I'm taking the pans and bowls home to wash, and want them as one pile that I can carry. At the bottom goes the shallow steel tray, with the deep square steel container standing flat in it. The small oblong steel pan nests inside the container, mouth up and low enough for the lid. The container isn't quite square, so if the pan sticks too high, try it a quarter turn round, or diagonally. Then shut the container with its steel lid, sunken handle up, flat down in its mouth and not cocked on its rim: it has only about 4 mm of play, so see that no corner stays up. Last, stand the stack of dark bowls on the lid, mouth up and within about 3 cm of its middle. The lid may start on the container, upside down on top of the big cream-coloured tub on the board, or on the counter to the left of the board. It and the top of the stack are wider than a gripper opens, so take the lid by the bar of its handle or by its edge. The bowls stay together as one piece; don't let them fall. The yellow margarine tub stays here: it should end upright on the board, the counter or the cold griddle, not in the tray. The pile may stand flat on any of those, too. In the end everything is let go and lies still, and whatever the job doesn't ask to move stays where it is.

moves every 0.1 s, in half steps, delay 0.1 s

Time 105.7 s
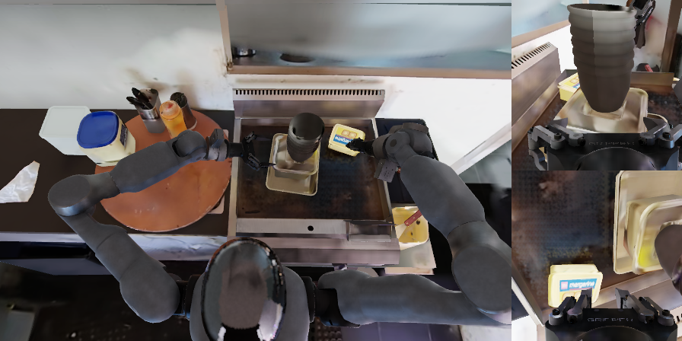C565 R579724372483585550406470519031e596624252 L516733375592537513514502401101e374687312

hold
hold
hold
hold
hold
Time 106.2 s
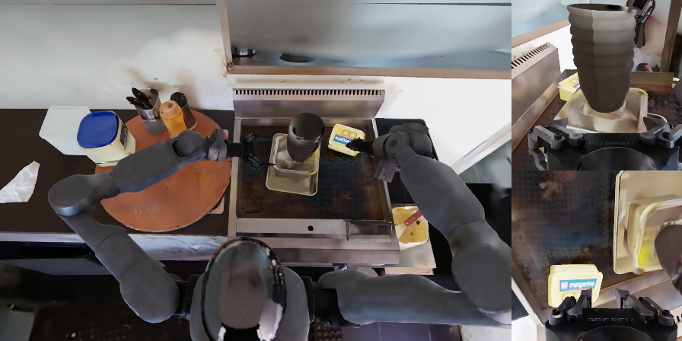C565 R579724372483585550406470519031e596624252 L516733375592537513514502401101e374687312

done
